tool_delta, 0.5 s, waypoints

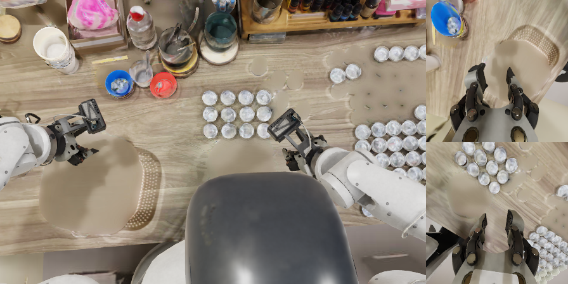R 184 1233 185, -32 87 38, 76 0 65, 42. L -287 1241 196, 41 89 19, 43 0 -90, 42. Camera 1342, 0 99 16, 100 0 0

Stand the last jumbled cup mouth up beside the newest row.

R493504486500500500501
